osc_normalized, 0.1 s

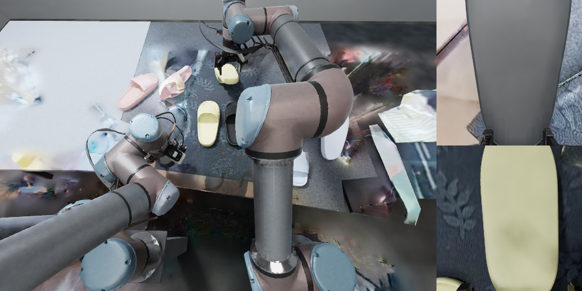R 762 -40 145, -6 -1 -100, 20 -98 0, 88. L 363 236 67, 14 13 -98, 58 -82 -2, 50. Camera 78 3 764, 44 1 -90, 2 -100 0

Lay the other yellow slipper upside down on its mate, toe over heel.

[-0.005, -0.005, -0.036, 0.000, -0.003, 0.005, -1.00, 0.000, 0.000, 0.000, 0.000, 0.000, 0.000, -0.15]
